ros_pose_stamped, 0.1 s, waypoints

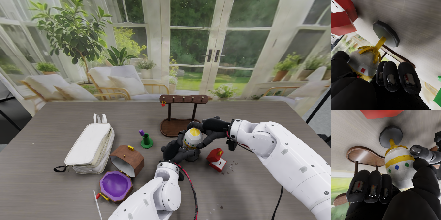R 531 -135 114, -21 61 -76, -94 -35 -2, 68, tips -42 -104 210, -27 -191 207, -10 -118 108, 4 -115 107, 15 -113 96. L 518 -111 70, 34 -90 -28, 93 36 0, 73, tips -47 111 200, -27 197 196, -8 128 111, 4 125 96, 20 119 86. Camera 167 -8 616, 73 1 -68, 2 -100 0
right_pose: {position: {x: 0.5306, y: -0.1348, z: 0.1144}, orientation: {x: -0.774, y: 0.531, z: 0.279, w: 0.205}}
right_gripper: {position: 0.0678}
right_thumb: {thumb_x: -0.0421, thumb_y: -0.1040, thumb_z: 0.2102}
right_index: {index_x: -0.0272, index_y: -0.1913, index_z: 0.2068}
right_middle: {middle_x: -0.0097, middle_y: -0.1177, middle_z: 0.1082}
right_ring: {ring_x: 0.0042, ring_y: -0.1155, ring_z: 0.1065}
right_little: {little_x: 0.0151, little_y: -0.1128, little_z: 0.0963}
left_pose: {position: {x: 0.5184, y: -0.1109, z: 0.0698}, orientation: {x: 0.455, y: 0.659, z: -0.339, w: 0.493}}
left_gripper: {position: 0.0731}
left_thumb: {thumb_x: -0.0468, thumb_y: 0.1114, thumb_z: 0.2004}
left_index: {index_x: -0.0273, index_y: 0.1975, index_z: 0.1962}
left_middle: {middle_x: -0.0080, middle_y: 0.1283, middle_z: 0.1109}
left_ring: {ring_x: 0.0044, ring_y: 0.1249, ring_z: 0.0964}
left_little: {little_x: 0.0203, little_y: 0.1187, little_z: 0.0862}

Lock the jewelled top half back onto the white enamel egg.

right_pose: {position: {x: 0.5275, y: -0.1363, z: 0.1113}, orientation: {x: -0.744, y: 0.573, z: 0.270, w: 0.213}}
right_gripper: {position: 0.0254}
right_thumb: {thumb_x: -0.0422, thumb_y: -0.1043, thumb_z: 0.2102}
right_index: {index_x: -0.0273, index_y: -0.1914, index_z: 0.2068}
left_pose: {position: {x: 0.5175, y: -0.1096, z: 0.0690}, orientation: {x: 0.456, y: 0.661, z: -0.339, w: 0.491}}
left_gripper: {position: 0.0311}
left_thumb: {thumb_x: -0.0477, thumb_y: 0.1123, thumb_z: 0.2002}
left_index: {index_x: -0.0277, index_y: 0.1980, index_z: 0.1962}
